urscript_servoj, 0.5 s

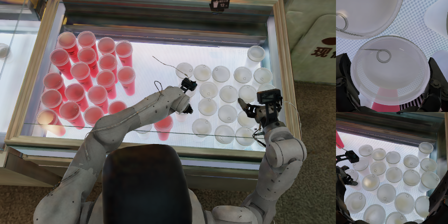R joints -78 -57 120 -130 -36 -8 78, 458 -348 450, 94 24 -25, 25 -97 2, 126. L joints 13 -104 15 -38 -12 19 -50, 540 -100 123, 30 -18 -94, -49 -87 0, 101. Camera -5 -48 1331, 39 1 -92, 6 -100 1
servoj([-1.3693, -0.9950, 2.0967, -2.2772, -0.6222, -0.1417, 1.3624]) # right
rq_move(0) # right
servoj([0.2185, -1.8123, 0.2654, -0.6575, -0.2012, 0.3240, -0.8745]) # left
rq_move(51) # left

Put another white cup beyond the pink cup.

servoj([0.1792, -1.7670, 0.2568, -0.7474, -0.2128, 0.3815, -0.8951]) # left
rq_move(99) # left
